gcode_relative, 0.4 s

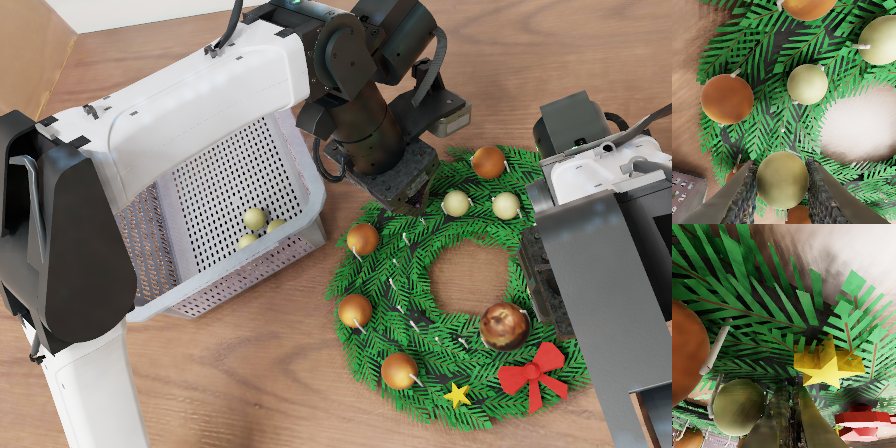R 264 -79 31, -5 38 -92, -92 -37 -10, 0. L 364 70 85, -1 1 -100, -59 -80 0, 27. Camera -2 -201 699, 43 44 -79, 21 -90 -39

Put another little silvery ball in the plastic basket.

T1 G91 G1 X0.1 Y-0.5 Z-0.6 A-0.3 B0.3 C0.0 S0.0
T2 G91 G1 X-1.0 Y11.1 Z16.7 A-0.2 B0.3 C-2.2 S21.8
